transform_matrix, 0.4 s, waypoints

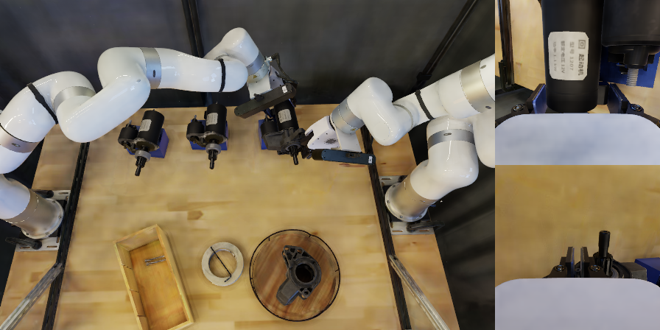R 138 -248 100, -4 43 -90, -8 90 43, 7. L 302 -190 95, -13 -47 -87, -11 88 -46, 77. Camera -324 -67 998, 43 -1 -90, -4 -100 -1
right matrix: -0.996 -0.079 -0.040 0.138 -0.088 0.900 0.426 -0.248 0.002 0.428 -0.904 0.100; gripper: 0.007
left matrix: -0.986 -0.110 -0.129 0.302 -0.037 0.881 -0.472 -0.190 0.165 -0.460 -0.872 0.095; gripper: 0.077

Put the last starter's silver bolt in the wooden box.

right matrix: -0.996 -0.089 -0.025 0.097 -0.092 0.960 0.264 -0.247 0.001 0.265 -0.964 0.103; gripper: 0.000
left matrix: -0.986 -0.115 -0.119 0.307 -0.045 0.879 -0.474 -0.188 0.159 -0.462 -0.873 0.095; gripper: 0.036
